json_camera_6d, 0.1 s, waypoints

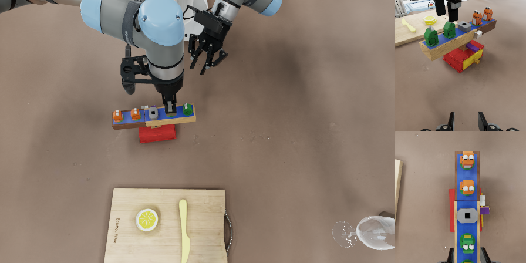R -75 -73 728, -5 39 92, -12 -92 38, 41. L 2 -207 869, -42 80 44, -82 -54 20, 38. Camera 803, 4 -39 -92
{"right": {"position": [-0.075, -0.073, 0.728], "rotation": [-0.992, 0.087, -0.092, -0.115, -0.916, 0.385], "gripper": 0.041}, "left": {"position": [0.002, -0.207, 0.869], "rotation": [-0.392, 0.277, -0.878, -0.819, -0.540, 0.195], "gripper": 0.038}}

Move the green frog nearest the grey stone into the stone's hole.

{"right": {"position": [-0.076, -0.073, 0.729], "rotation": [-0.993, 0.076, -0.090, -0.106, -0.915, 0.388], "gripper": 0.041}, "left": {"position": [0.001, -0.207, 0.869], "rotation": [-0.395, 0.275, -0.876, -0.816, -0.543, 0.197], "gripper": 0.037}}
